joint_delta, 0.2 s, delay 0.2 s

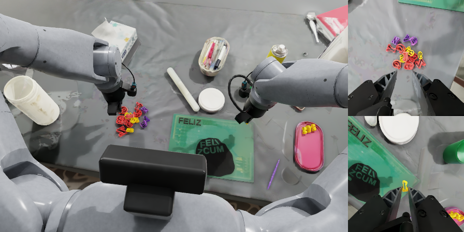R joints 23 -52 -63 -97 106 42 3, 388 -237 76, -1 0 -100, 67 -74 0, 11. L joints -27 -60 67 -100 -67 28 -27, 381 212 86, 0 0 -100, -99 -11 0, 32. Camera 5 -28 864, 42 5 -90, 12 -99 0

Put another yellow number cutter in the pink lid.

R551618397565415478601497 L578450469542494497527501
